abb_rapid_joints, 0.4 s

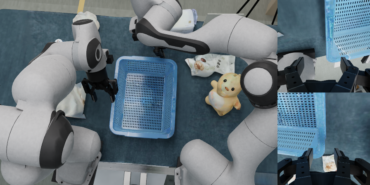R joints 149 -49 -105 -109 -52 91 -77, 463 -11 162, -17 -34 -92, 97 9 -21, 38. L joints 2 -20 -5 -162 -18 108 -37, 208 179 170, -54 -25 -81, 9 -97 24, 65. Camera -67 -15 1288, 28 5 -96, 20 -98 0
T_ROB_R: MoveAbsJ [149.3,-49.2,-105.1,-109.4,-52.0,91.4,-77.0], vmax, fine, tool0;
T_ROB_R: g_MoveTo 38.3;
T_ROB_L: MoveAbsJ [2.4,-19.6,-5.2,-161.9,-18.4,108.2,-36.6], vmax, fine, tool0;
T_ROB_L: g_MoveTo 64.9;

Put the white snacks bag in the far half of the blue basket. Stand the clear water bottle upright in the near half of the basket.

T_ROB_R: MoveAbsJ [140.0,-50.5,-103.2,-109.7,-45.3,91.7,-76.9], vmax, fine, tool0;
T_ROB_R: g_MoveTo 38.5;
T_ROB_L: MoveAbsJ [5.1,-21.9,-2.9,-156.9,-11.6,106.4,-33.1], vmax, fine, tool0;
T_ROB_L: g_MoveTo 65.0;
